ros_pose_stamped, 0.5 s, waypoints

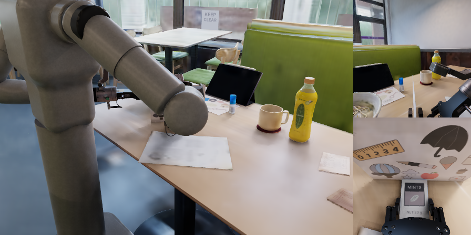R 389 -78 17, 39 61 -69, 84 -55 0, 58. L 348 23 130, 84 -55 1, -55 -84 0, 13. Camera -290 -893 511, 58 70 -40, 77 -64 0
right_pose: {position: {x: 0.3886, y: -0.0783, z: 0.0170}, orientation: {x: -0.809, y: -0.438, z: -0.344, w: 0.188}}
right_gripper: {position: 0.0585}
left_pose: {position: {x: 0.3481, y: 0.0225, z: 0.1296}, orientation: {x: 0.674, y: -0.201, z: 0.681, w: 0.204}}
left_gripper: {position: 0.0125}

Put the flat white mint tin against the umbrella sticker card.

right_pose: {position: {x: 0.3934, y: -0.0748, z: 0.0174}, orientation: {x: -0.809, y: -0.438, z: -0.345, w: 0.185}}
right_gripper: {position: 0.0439}
left_pose: {position: {x: 0.3503, y: 0.0261, z: 0.1298}, orientation: {x: 0.674, y: -0.201, z: 0.681, w: 0.204}}
left_gripper: {position: 0.0161}
